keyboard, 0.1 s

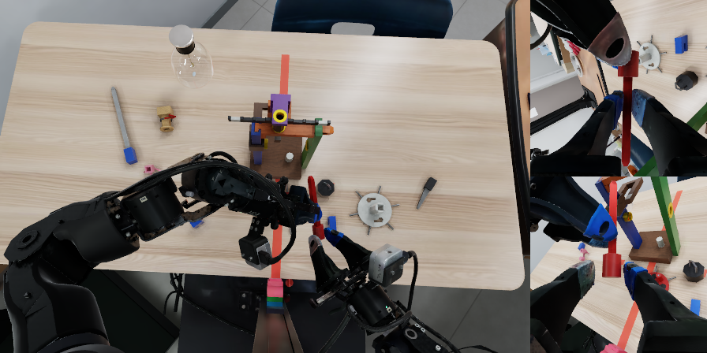R 91 557 26, -52 25 82, 80 49 35, 27. L 81 549 58, 78 61 -16, -57 79 24, 7. Camera 762, 0 98 22, 100 0 0

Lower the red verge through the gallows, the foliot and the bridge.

R> d7 r2 s10 L> x7
